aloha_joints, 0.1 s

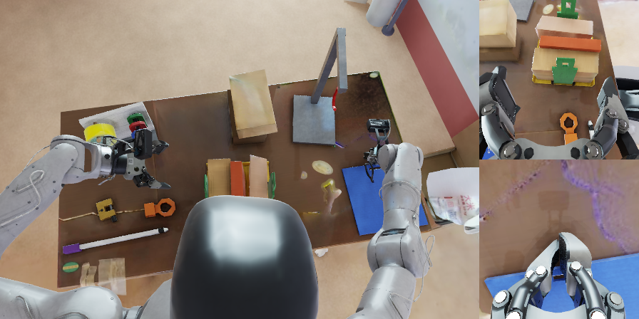R joints -29 -60 51 -29 -46 -13 50, 596 -429 12, 40 3 -91, 7 -100 0, 0. L joints 24 -10 -18 -104 27 -53 -3, 386 206 292, 18 -87 -46, -98 -21 0, 99. Camera 74 -3 1224, 35 2 -93, 10 -99 1
[0.411, -0.171, -0.311, -1.818, 0.471, -0.918, -0.056, 0.82, -0.505, -1.052, 0.898, -0.499, -0.796, -0.222, 0.874, 0.00]

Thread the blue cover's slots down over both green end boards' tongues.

[0.411, -0.171, -0.311, -1.818, 0.471, -0.918, -0.056, 0.83, -0.505, -1.053, 0.898, -0.498, -0.797, -0.222, 0.873, 0.00]
